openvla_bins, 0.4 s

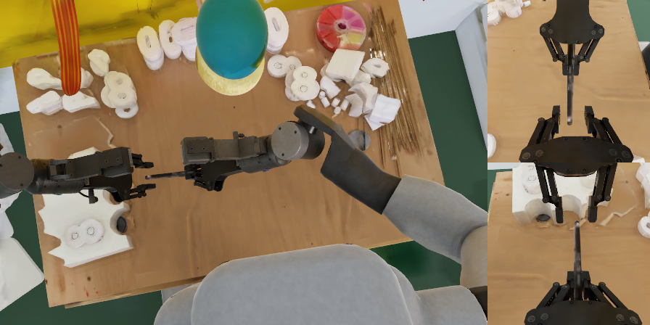R -100 19 1155, -74 20 64, -12 -98 16, 10. L -176 25 1124, 73 1 68, 12 98 -15, 32. Camera 1248, 0 -16 -99

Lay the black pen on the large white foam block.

128 128 128 128 128 128 0 148 126 145 127 129 132 112
